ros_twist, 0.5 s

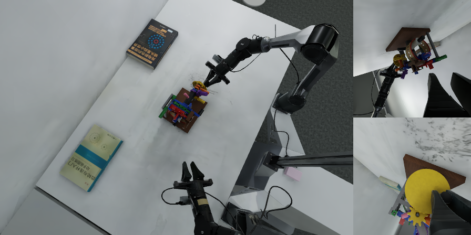R 384 -166 83, 33 71 -63, -90 5 -43, 13. L 281 217 177, 60 -65 -47, 80 49 36, 27. Camera 321 237 876, 13 -22 -97, -87 -49 0

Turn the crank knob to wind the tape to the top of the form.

right_twist: {linear: {x: 0.028, y: 0.005, z: 0.018}, angular: {x: 0.01, y: -0.07, z: 0.01}}
right_gripper: {position: 0.000}
left_twist: {linear: {x: 0.000, y: 0.000, z: 0.000}, angular: {x: 0.00, y: 0.00, z: 0.00}}
left_gripper: {position: 0.026}
